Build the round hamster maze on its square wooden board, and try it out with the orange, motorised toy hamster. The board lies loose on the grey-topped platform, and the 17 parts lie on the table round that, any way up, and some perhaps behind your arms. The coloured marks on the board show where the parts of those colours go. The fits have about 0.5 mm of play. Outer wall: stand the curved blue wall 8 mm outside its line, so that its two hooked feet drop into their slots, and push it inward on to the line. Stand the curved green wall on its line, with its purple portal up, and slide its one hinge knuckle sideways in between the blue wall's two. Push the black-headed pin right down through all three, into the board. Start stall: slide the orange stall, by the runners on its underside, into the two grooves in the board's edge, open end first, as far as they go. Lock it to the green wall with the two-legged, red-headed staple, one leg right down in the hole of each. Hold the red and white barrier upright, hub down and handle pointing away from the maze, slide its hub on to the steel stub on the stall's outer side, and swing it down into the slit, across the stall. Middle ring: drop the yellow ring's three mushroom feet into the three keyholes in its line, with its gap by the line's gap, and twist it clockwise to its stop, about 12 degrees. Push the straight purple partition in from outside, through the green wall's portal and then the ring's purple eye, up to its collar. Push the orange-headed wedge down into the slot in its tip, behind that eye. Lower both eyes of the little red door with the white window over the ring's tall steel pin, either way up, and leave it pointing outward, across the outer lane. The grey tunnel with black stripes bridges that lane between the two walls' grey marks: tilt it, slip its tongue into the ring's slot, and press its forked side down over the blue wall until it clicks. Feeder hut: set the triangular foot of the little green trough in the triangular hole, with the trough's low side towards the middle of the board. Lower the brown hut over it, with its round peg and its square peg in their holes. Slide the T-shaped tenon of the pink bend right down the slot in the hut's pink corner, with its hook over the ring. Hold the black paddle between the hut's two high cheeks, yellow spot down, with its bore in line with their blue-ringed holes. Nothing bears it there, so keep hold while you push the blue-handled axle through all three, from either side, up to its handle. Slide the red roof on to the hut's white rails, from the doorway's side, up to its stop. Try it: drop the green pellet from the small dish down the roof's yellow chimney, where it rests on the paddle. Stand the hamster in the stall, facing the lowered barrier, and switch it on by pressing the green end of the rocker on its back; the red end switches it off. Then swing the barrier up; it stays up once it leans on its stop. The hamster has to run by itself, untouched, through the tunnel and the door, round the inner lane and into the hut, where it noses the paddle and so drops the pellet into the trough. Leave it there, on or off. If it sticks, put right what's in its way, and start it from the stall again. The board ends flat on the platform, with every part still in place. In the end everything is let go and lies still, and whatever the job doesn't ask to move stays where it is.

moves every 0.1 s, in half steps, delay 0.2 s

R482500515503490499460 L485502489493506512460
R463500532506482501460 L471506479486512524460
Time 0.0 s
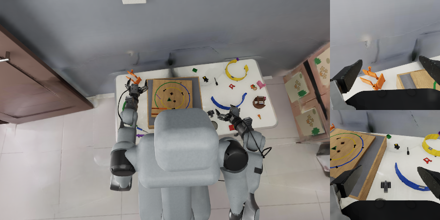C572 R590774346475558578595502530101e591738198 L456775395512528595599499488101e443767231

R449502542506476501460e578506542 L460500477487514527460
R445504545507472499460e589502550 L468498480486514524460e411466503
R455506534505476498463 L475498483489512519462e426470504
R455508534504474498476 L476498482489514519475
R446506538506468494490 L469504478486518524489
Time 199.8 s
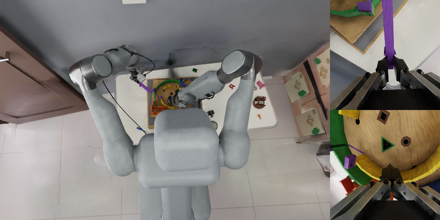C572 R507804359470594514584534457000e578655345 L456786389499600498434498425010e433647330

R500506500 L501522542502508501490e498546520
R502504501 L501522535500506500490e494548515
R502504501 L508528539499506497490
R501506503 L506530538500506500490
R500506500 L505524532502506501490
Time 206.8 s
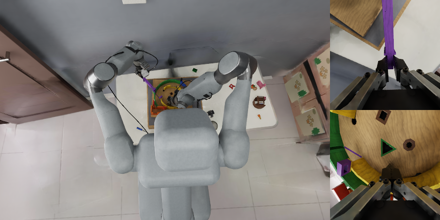C572 R505809361469594515584535458000e577660347 L461801406499600498424498435010e428678338

L506500494
L505500496
L502500497
L502500497
L505500496
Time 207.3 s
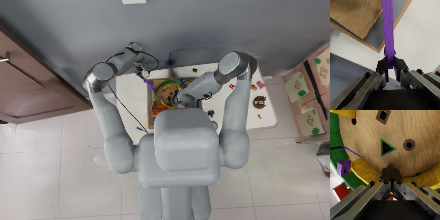C572 R505809361469594515584535458000e577660347 L462801405498600499423498436010e428677338

L506500494
L509502489
L512502486
L510502487
L500500500500500500490
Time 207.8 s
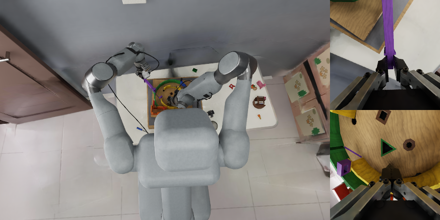C572 R505809361469594515584535458000e577660347 L462801404498600499424498436010e427676337

L500500500
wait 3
L501502498498500499490
L502504497496498500490
L506504494
L512502491
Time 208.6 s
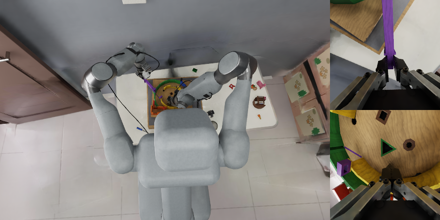C572 R505809361469594515584535458000e577660347 L463800403498600499424498435010e427676337

L511500493
L513500489
L513500489
L512500491
L510500490
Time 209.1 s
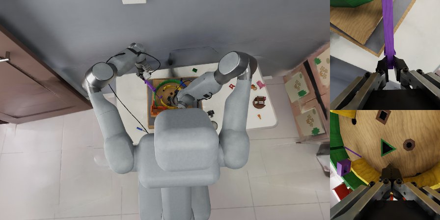C572 R505809361469594515584535458000e577660347 L464801402497600497424496435010e427676337

L511500488
L510500490
L509500492
L510500490
L509500492
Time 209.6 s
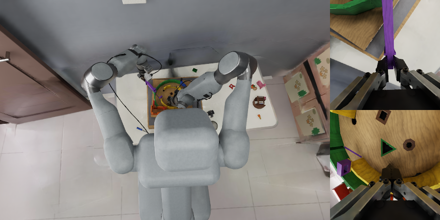C572 R505809361469594515584535458000e577660347 L466801399498600497424496435010e427675337

L512500491
L512500491e490504497
L510500490e490506497
L513500489
L515500486
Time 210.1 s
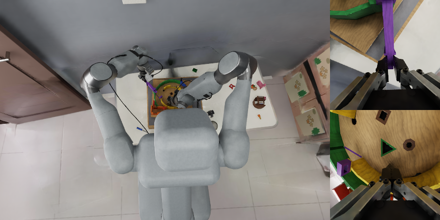C572 R505809361469594515584535458000e577660347 L467801398497600498424496435010e426674337

L514500487
L500500500500500500490
L500500500
hold
hold
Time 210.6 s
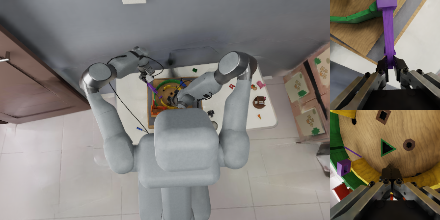C572 R505809361469594515584535458000e577660347 L468801396497600498425497434010e425674336

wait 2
L502498501
L503498502499504502491
L505498498
L507498495
L509500492
L511502488
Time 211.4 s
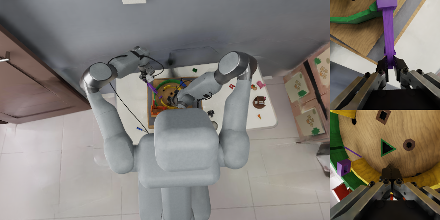C572 R505809361469594515584535458000e577660347 L469800396496600498424496435010e426674336

L500500500500500500491
hold
hold
hold
hold
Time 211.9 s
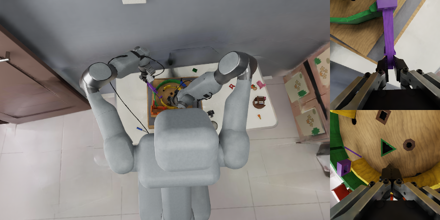C572 R505809361469594515584535458000e577660347 L469800396496600499424496435010e426674336

L503502499
L504502498500498500491
L504500498
L506498497
L505498496
L504500493
L507502492
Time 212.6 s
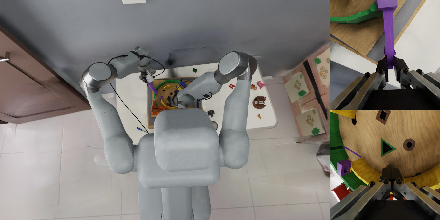C572 R505809361469594515584535458000e577660347 L469800396496600498425496434010e426674336

L509504492
L511500493
L514498492
L512500491
L510500490
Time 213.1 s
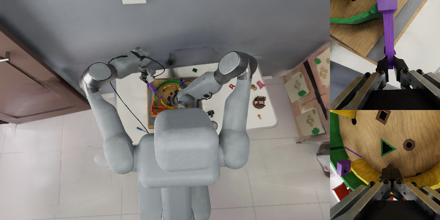C572 R505809361469594515584535458000e577660347 L469800395495600499425496434010e426673336

L510502490
L509502492
L507500495
L507500495
L506500497
